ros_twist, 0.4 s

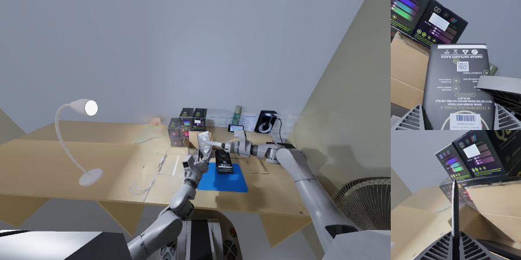R 428 -71 203, 54 80 -25, 61 -58 -53, 4. L 402 -38 160, 94 -35 -2, -29 -81 52, 84. Base. Camera -113 24 644, 84 0 -54, 0 -100 0

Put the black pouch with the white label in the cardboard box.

right_twist: {linear: {x: 0.000, y: 0.001, z: 0.003}, angular: {x: 0.00, y: -0.01, z: 0.00}}
right_gripper: {position: 0.000}
left_twist: {linear: {x: 0.002, y: 0.002, z: 0.002}, angular: {x: 0.00, y: 0.00, z: 0.01}}
left_gripper: {position: 0.112}
cmd_vel: {linear: {x: 0.000, y: 0.000}, angular: {z: 0.000}}
